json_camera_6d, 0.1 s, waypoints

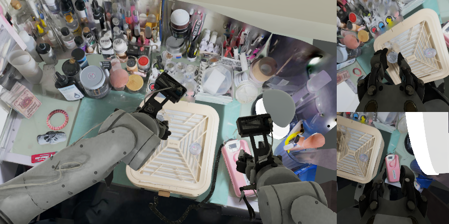R 194 95 884, -8 -28 96, 99 -14 4, 37. L -23 19 941, 20 -14 97, 79 61 -8, 24. Camera 1027, 0 -30 -95
{"right": {"position": [0.194, 0.095, 0.884], "rotation": [-0.122, -0.951, -0.284, 0.989, -0.139, 0.042], "gripper": 0.037}, "left": {"position": [-0.023, 0.019, 0.941], "rotation": [0.582, -0.780, -0.231, 0.788, 0.611, -0.077], "gripper": 0.024}}

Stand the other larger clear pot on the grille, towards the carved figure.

{"right": {"position": [0.194, 0.096, 0.884], "rotation": [-0.124, -0.951, -0.283, 0.989, -0.141, 0.042], "gripper": 0.037}, "left": {"position": [-0.030, 0.045, 0.935], "rotation": [0.588, -0.773, -0.236, 0.780, 0.620, -0.085], "gripper": 0.009}}
